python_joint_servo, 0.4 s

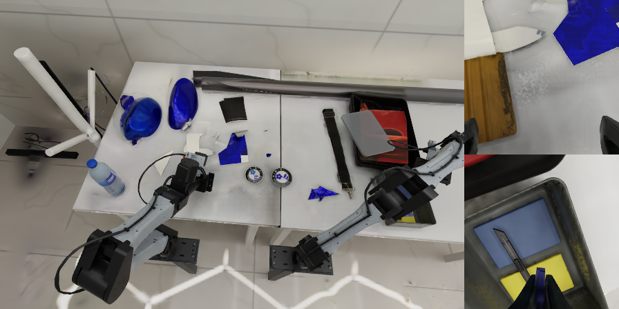R joints -54 133 131 -80 3 -33, 273 -626 119, 4 -14 -99, -37 -92 12, 7. L joints -21 56 19 -6 -5 -7, 268 144 69, 71 -17 -68, -21 -98 3, 86. Camera -137 0 931, 50 3 -87, 8 -100 0
right.servo_j([-0.950, 2.329, 2.291, -1.396, 0.052, -0.574])
right.gripper.move(0.007)
left.servo_j([-0.358, 0.979, 0.333, -0.109, -0.084, -0.128])
left.gripper.move(0.086)

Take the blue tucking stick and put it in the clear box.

right.servo_j([-0.958, 2.455, 2.316, -1.372, 0.011, -0.573])
right.gripper.move(0.000)
left.servo_j([-0.274, 0.898, 0.278, -0.182, -0.143, -0.154])
left.gripper.move(0.092)
